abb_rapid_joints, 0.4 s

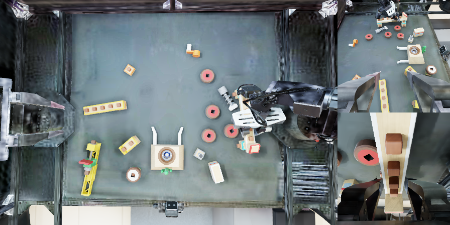R joints -19 -11 52 31 65 48, -41 -263 71, -52 -6 -85, 12 -99 0, 31. L joints 0 -61 41 0 58 0, 0 251 306, -2 -78 -62, -100 2 0, 43. Camera -1 1 700, 4 2 -100, 1 -100 -2
T_ROB_R: MoveAbsJ [-18.9,-10.6,52.0,31.3,65.5,47.5], vmax, fine, tool0;
T_ROB_R: g_MoveTo 30.8;
T_ROB_L: MoveAbsJ [-0.4,-60.6,40.7,0.1,57.7,-0.3], vmax, fine, tool0;
T_ROB_L: g_MoveTo 43.3;

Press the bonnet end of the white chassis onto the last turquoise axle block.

T_ROB_R: MoveAbsJ [-19.2,-9.5,52.3,31.6,64.2,46.7], vmax, fine, tool0;
T_ROB_R: g_MoveTo 0.0;
T_ROB_L: g_MoveTo 43.5;
